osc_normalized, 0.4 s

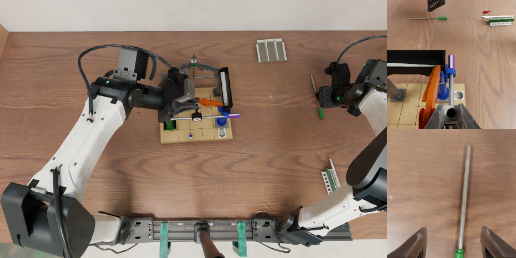R 438 -423 76, 53 1 -85, 13 -99 7, 44. L 324 28 231, 7 -87 -49, -100 -8 0, 12. Camera 62 32 784, 33 -1 -94, 0 -100 0

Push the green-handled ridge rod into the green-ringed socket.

[0.029, -0.058, -0.019, 0.038, 0.017, -0.057, 0.05, 0.000, 0.000, 0.000, 0.000, 0.000, 0.000, 1.00]
